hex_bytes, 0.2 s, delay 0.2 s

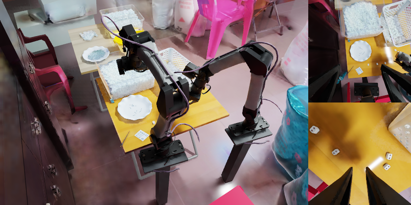R 189 943 914, -25 97 6, 27 1 96, 28. L -96 672 845, -16 88 45, 95 1 31, 90. Camera 991, 0 72 69, 100 1 0

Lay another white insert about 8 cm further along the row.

7DB8DA81275B8D7973AD7800800800800800800000
